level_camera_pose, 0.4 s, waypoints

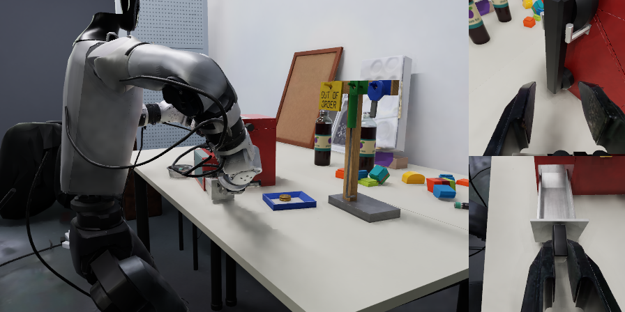R -21 221 774, -22 51 83, 97 1 25, 12. L -26 154 1102, 82 35 -46, -48 -2 -87, 41. Camera 259, 0 19 98, 100 1 0
R495555443478551583597501525012 L494538526582535454452498413041

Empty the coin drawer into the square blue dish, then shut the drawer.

R495555444478552583597501526000 L494538525582535454452498413042
